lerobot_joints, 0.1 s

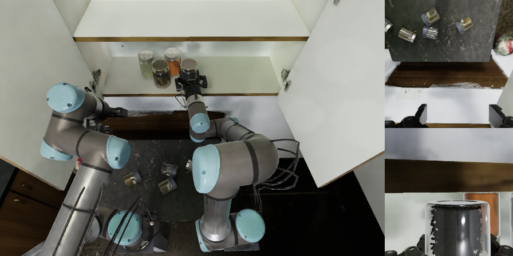R joints 99 -74 118 -224 -90 0, 640 -7 770, 99 15 1, -15 99 0, 80. L joints 73 -126 111 -103 -83 -16, 377 299 782, 47 -1 -88, 0 100 -1, 87. Camera -111 -2 1432, 55 -2 -84, -2 -100 1
{"right_j1.pos": 98.6, "right_j2.pos": -74.0, "right_j3.pos": 117.5, "right_j4.pos": -223.7, "right_j5.pos": -90.4, "right_j6.pos": 0.3, "right_grip.pos": 91, "left_j1.pos": 72.9, "left_j2.pos": -125.6, "left_j3.pos": 111.5, "left_j4.pos": -103.1, "left_j5.pos": -82.6, "left_j6.pos": -15.6, "left_grip.pos": 100}

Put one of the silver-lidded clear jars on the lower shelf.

{"right_j1.pos": 98.7, "right_j2.pos": -71.9, "right_j3.pos": 116.5, "right_j4.pos": -224.9, "right_j5.pos": -90.4, "right_j6.pos": 0.3, "right_grip.pos": 45, "left_j1.pos": 72.9, "left_j2.pos": -125.6, "left_j3.pos": 111.5, "left_j4.pos": -103.1, "left_j5.pos": -82.6, "left_j6.pos": -15.6, "left_grip.pos": 100}
